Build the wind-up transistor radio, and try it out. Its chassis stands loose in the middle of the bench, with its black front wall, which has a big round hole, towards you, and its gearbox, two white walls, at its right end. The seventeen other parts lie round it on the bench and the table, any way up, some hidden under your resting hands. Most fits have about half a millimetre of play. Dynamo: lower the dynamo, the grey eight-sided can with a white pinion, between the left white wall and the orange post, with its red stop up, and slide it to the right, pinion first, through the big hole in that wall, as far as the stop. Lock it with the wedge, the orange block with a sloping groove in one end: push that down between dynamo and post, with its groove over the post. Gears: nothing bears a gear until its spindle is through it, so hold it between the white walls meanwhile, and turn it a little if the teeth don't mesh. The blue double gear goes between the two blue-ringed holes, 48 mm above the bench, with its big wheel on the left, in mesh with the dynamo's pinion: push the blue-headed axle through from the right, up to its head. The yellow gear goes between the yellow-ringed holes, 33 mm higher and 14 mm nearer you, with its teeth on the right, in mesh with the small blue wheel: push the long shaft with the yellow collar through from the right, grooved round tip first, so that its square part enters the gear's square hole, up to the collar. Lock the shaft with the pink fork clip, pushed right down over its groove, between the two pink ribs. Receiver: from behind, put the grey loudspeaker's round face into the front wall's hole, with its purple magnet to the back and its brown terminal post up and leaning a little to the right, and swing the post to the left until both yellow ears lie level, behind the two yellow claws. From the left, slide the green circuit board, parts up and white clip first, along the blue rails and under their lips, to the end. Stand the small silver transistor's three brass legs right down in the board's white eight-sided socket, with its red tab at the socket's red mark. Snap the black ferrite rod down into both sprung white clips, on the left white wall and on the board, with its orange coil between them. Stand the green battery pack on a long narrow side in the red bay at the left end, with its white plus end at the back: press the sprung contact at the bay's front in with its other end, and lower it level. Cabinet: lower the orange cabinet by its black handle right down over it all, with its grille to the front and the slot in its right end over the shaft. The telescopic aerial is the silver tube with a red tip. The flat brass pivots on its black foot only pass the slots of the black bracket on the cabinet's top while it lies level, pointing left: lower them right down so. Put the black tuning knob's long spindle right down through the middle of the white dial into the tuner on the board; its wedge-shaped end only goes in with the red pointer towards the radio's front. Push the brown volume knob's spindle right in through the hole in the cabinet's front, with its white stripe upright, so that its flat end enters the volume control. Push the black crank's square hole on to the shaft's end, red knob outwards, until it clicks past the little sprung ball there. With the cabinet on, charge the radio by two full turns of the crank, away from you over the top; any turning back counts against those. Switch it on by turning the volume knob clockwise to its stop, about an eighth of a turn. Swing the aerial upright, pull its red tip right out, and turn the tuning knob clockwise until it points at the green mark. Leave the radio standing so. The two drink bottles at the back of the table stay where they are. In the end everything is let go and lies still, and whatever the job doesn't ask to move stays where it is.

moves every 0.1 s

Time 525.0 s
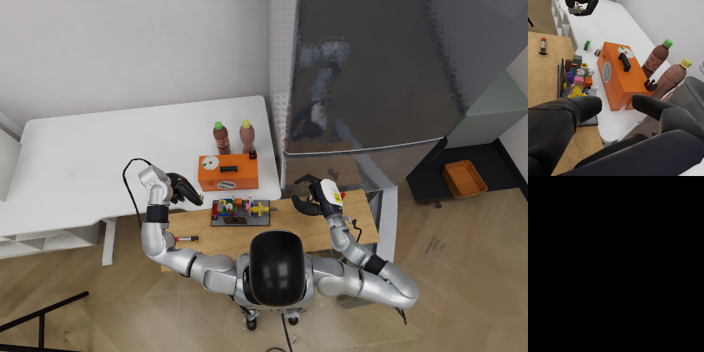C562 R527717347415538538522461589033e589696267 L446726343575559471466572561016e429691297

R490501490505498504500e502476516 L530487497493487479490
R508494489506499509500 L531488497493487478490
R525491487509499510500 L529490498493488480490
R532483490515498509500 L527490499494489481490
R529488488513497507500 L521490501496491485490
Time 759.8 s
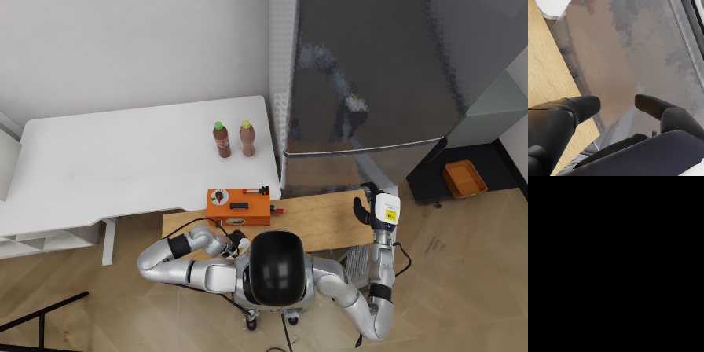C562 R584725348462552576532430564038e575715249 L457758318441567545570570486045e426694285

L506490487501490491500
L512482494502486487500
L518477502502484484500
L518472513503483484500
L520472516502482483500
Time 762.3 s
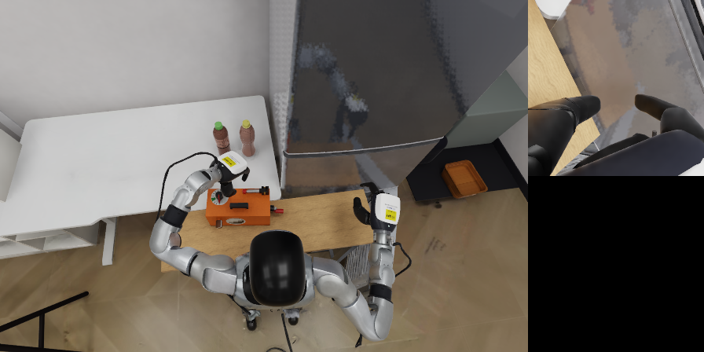C562 R584725348462552576532430564038e575715249 L477727357519598489557498582045e431697299

L505508515492486482500
L507511514492487482500
L506512511494489485500
L506510508496492488500
L505507506498494491500
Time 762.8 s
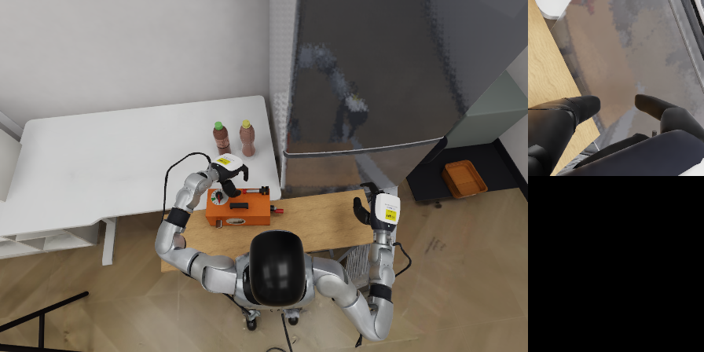C562 R584725348462552576532430564038e575715249 L479736361543589482540500592045e432703300

L505504505499496492500
L504500505500497494500
L502498503500498496500
L500498502
L499499501500499499500
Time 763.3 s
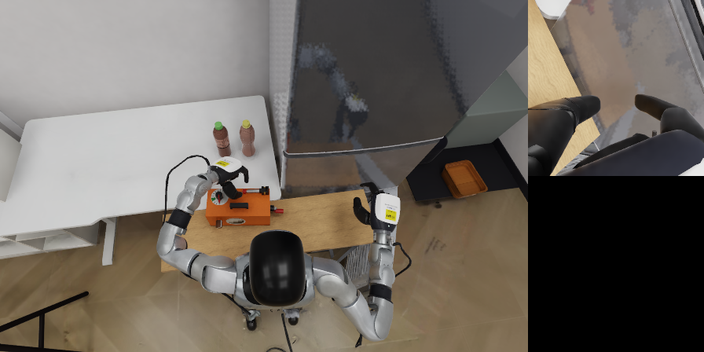C562 R584725348462552576532430564039e575715249 L479740361547586480536501593045e433706299

L499499501
L500497501501500500500
L500495502
L500493503
L501493504
L501493504
L500492504
L500492503
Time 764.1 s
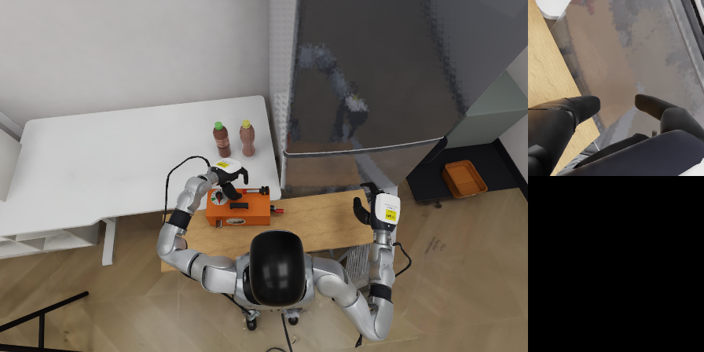C562 R584725348462552576532430564039e575715249 L479741361547586479536502593046e433706299

L501493503
L501495502
L501497501
L501499500
hold
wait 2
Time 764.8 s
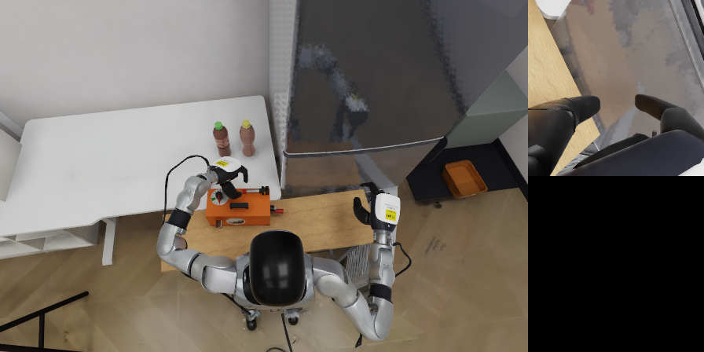C562 R584725348462552576532430564039e575715249 L479739361547586481536501593046e433706299

L503505498500501499483
L504510498499501499483
L504512498499501499493
L502513498
L500514498
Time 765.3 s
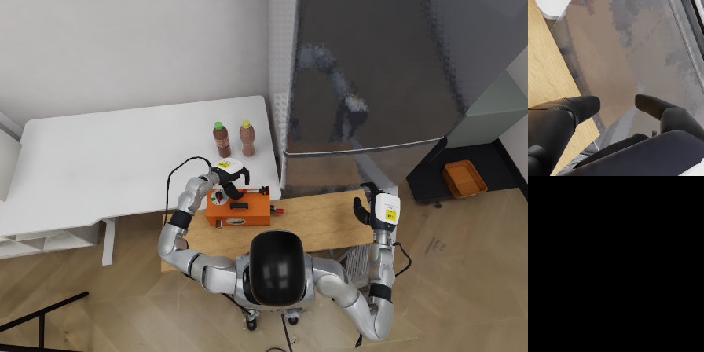C562 R584725348462552576532430564039e575715249 L481742361549585480538500593035e433707299

L500514498
L500512498
L499512499
L499513499
L499512499
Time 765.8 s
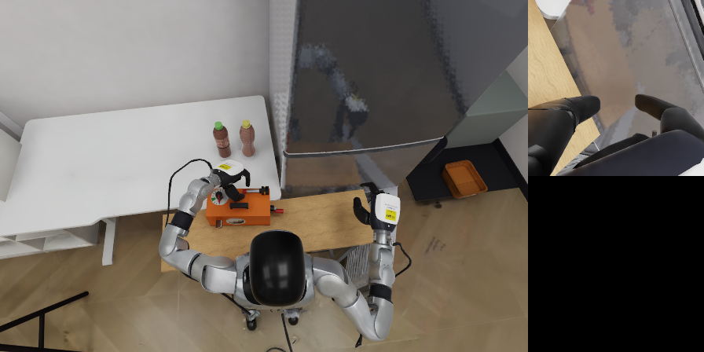C562 R584725348462552576532430564039e575715249 L481745361549585480537500593035e434708298

L499509498
L499506498
L499506498
L499505499
L499505499
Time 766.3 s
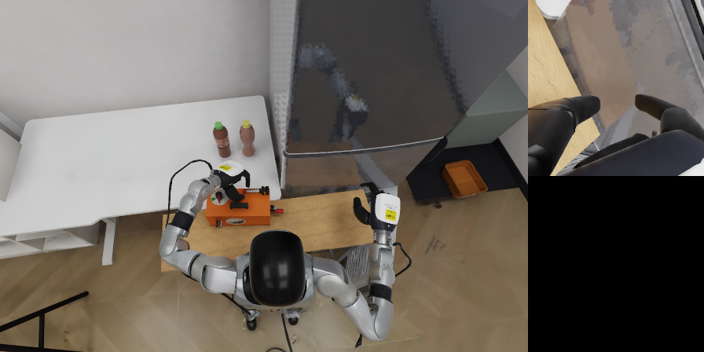C562 R584725348462552576532430564039e575715249 L481746361548585480537501593035e434709298

L499504499
L499503499
hold
hold
L500500500500500500469
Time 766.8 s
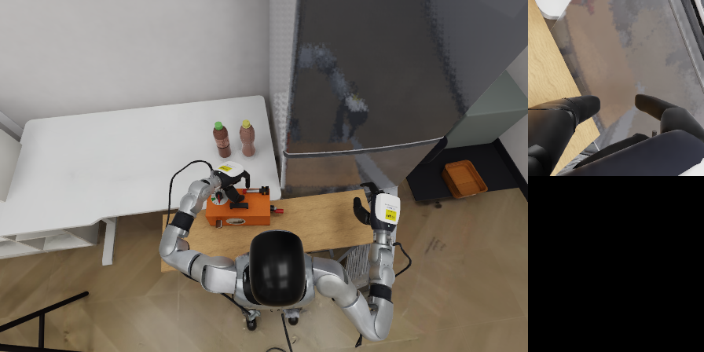C562 R584725348462552576532430564039e575715249 L481747360548585480537501593025e434709298

L500500500500500500469
L500500500500500500492
L500500500500500500492
L500500500500500500492
hold
L499498500
L499495500
L500491500
L500486500
L502480501
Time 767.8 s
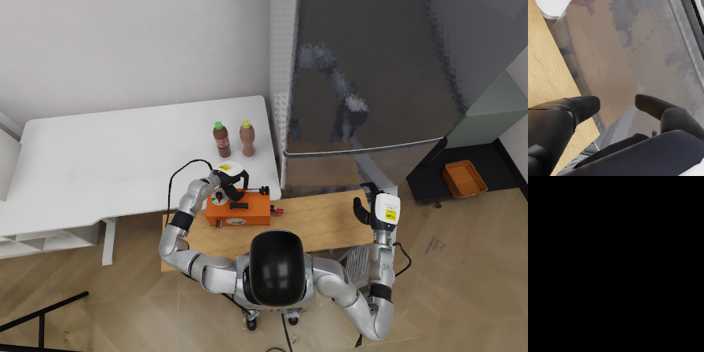C562 R584725348462552576532430564039e575715249 L480745360548585479537502593015e434708299

L504477501
L507476501
L508476500
L510476500
L512477501
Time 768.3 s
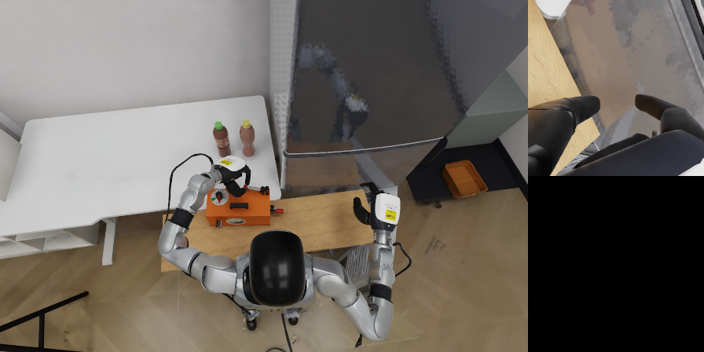C562 R584725348462552576532430564039e575715249 L483736361548585479537502593015e434705301

L514479501
L515480501
L517482500501499500492
L517484500
L518487501
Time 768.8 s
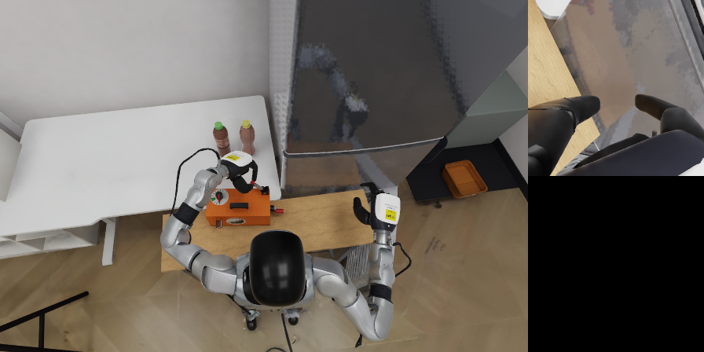C562 R584725348462552576532430564039e575715249 L490729361549585480537501593015e436703305

L519490500
L519493501
L519494501
L518496501
L517497501502500501492
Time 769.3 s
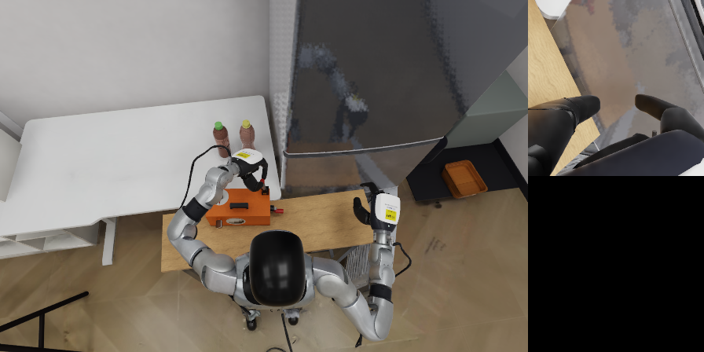C562 R584725348462552576532430564039e575715249 L499726361549585479537501593015e440703310

L514499501
L513499501
L509498501
L507497502
L504493502
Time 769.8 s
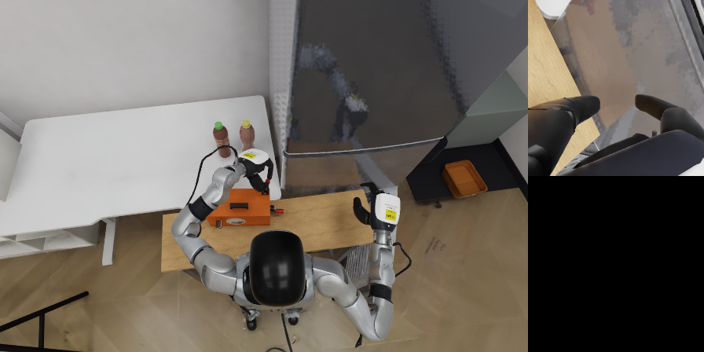C562 R584725348462552576532430564039e575715249 L504726361549585480537501593015e442703312

L503489502
L501485502
L502484502
L502483502
L502482502501498500492
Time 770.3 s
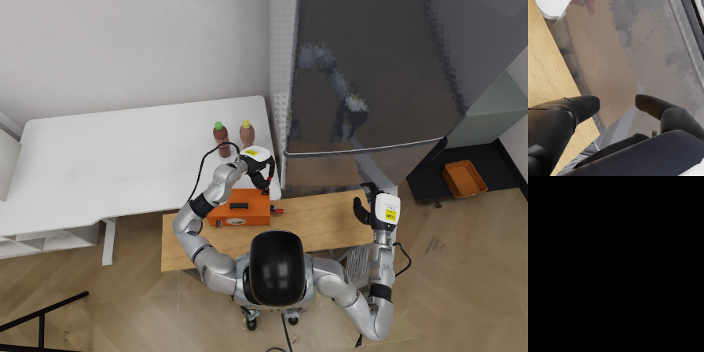C562 R584725348462552576532430564039e575715249 L505721361548585480538501593015e443701314

L502483502
L502484502
L502486502
L502487502
L501490502
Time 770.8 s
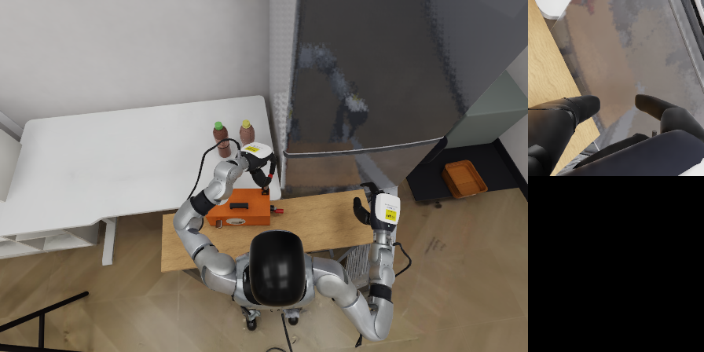C562 R584725348462552576532430564039e575715249 L505717361548586480537501593015e444698315

L500491502
L501494500500500499492
L501495498500501499492
L501496498
L500498498
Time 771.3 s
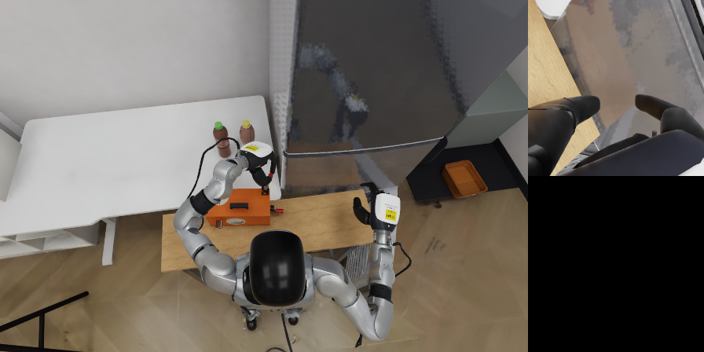C562 R584725348462552576532430564039e575715249 L506715361549585480537501593015e445697316

hold
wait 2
L500498499
L500497499
L500498499
hold
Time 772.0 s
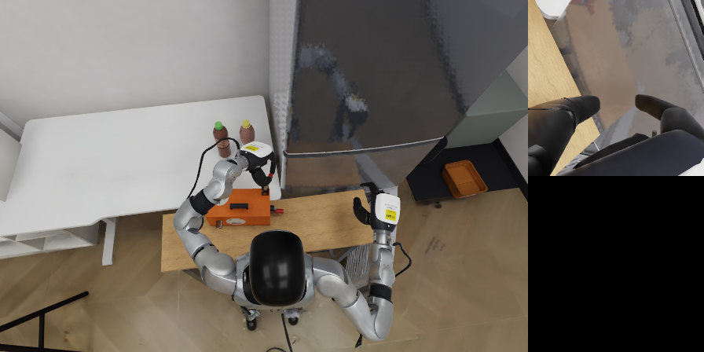C562 R584725348462552576532430564039e575715249 L506715361549585480537501593015e445697316

hold
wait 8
L501498501
L501498501
L500498501
L500499502
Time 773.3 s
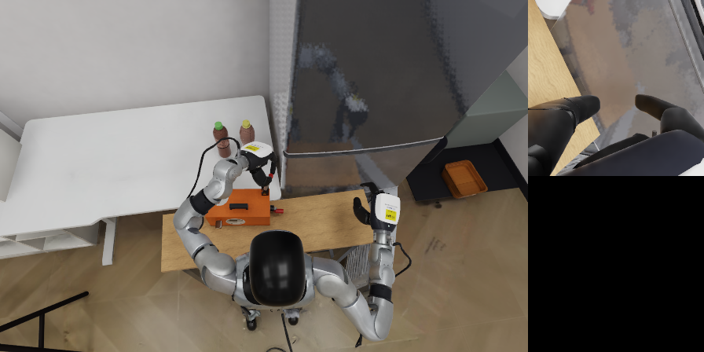C562 R584725348462552576532430564039e575715249 L506714360548585479538501593015e445697316

L500499502
L500499502
L500499502
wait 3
L501498501
L501498501
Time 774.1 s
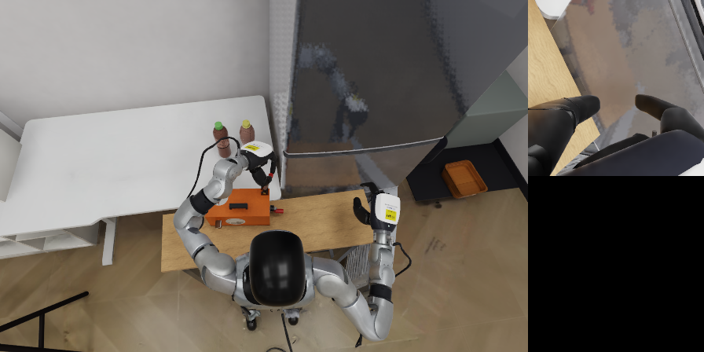C562 R584725348462552576532430564039e575715249 L506714361548585479537501593015e445697316

hold
hold
hold
L500500500500500500538
L500500500500500500538
L500500500500500500525
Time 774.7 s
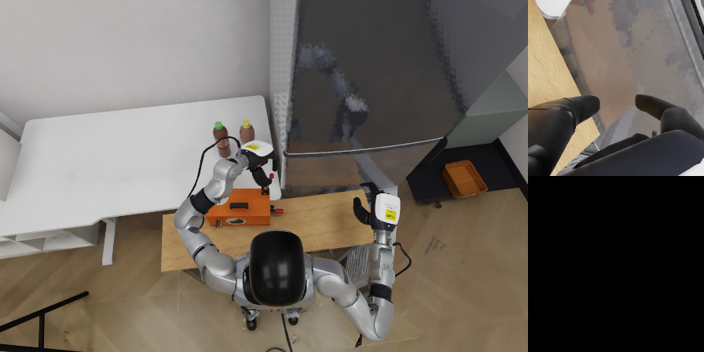C562 R584725348462552576532430564039e575715249 L506713361548585480538500593035e445696316

L498502499499500501507
L496498500499500501505
L495493501499500501505
L494488501499500500505
L494487501
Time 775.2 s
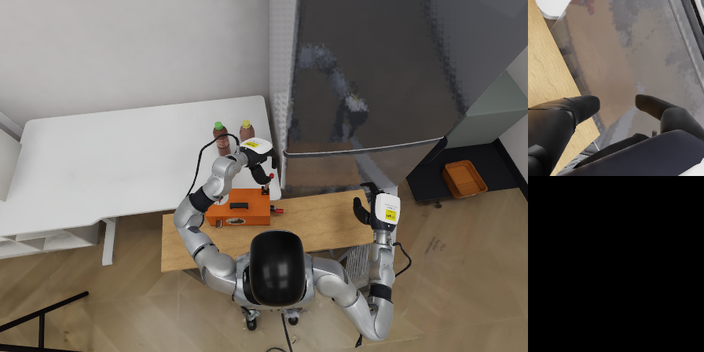C562 R584725348462552576532430564040e575715249 L505710362548586481538500593038e445694316

L493487500
L493487500498499501500
L487490502500498507500
L481494504502497512500
L471511505503496517500
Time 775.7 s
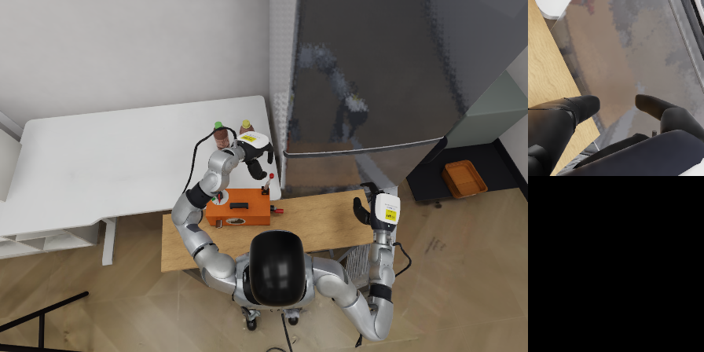C562 R584725348462552576532430564040e575715249 L501704363542589484536500593038e445689317

L466524506503495519500
L473524504502496515500
L474525501503497514500
L471529500503496514500
L470529500503495514500
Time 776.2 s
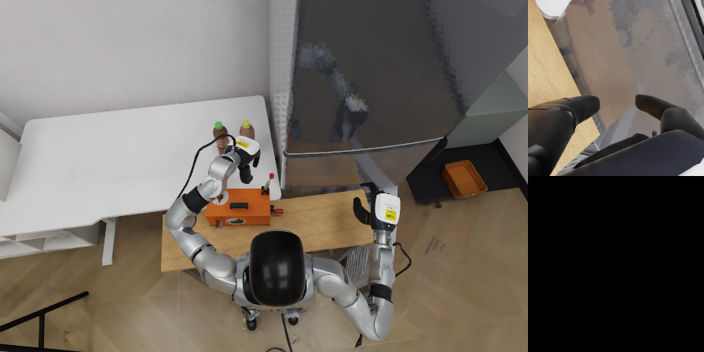C562 R584725348462552576532430564040e575715249 L489713363522597490531503595038e441689313

L470526500504495514500
L467525499504494514500
L467524498504494514500
L467522495504493514500
L464521493504492514500
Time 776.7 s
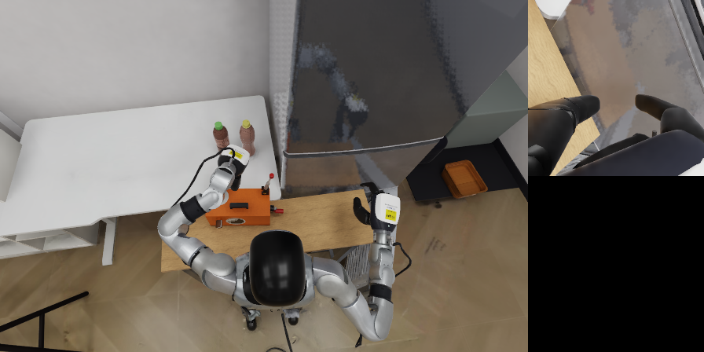C562 R584725348462552576532430564040e575715249 L478722362504600496524503597038e437691309

L466519493503492513500
L467519491503492513500
L470518490503492512500
L470517490502492511500
L479512493502494508500
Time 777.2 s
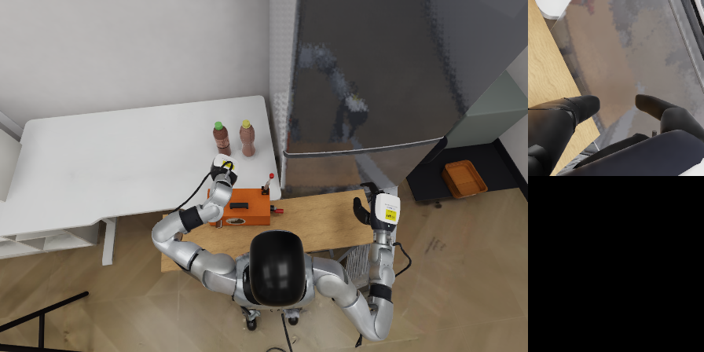C562 R584725348462552576532430564040e575715249 L465729358486599501513501599038e433692304

L483512494501494507500
L486513494501494506500
L487514494501494506500
L489513495500496505500
L490511495500497505500
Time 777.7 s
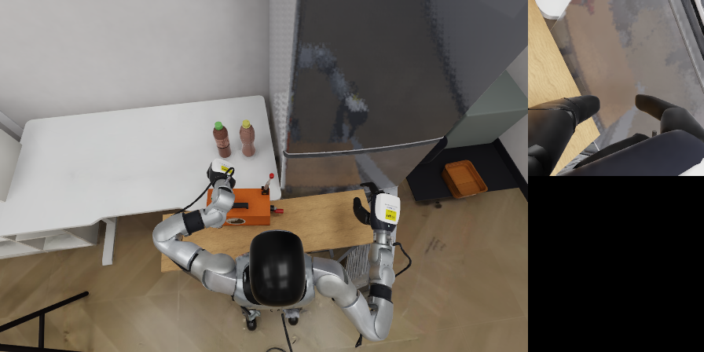C562 R584725348462552576532430564040e575715249 L462733357479598502507500600038e433694304

L492511496500497504500
L495512496500497503500
L496513497500497503500e503501504
L495511497499497503500e502499503
L494510496499498503500
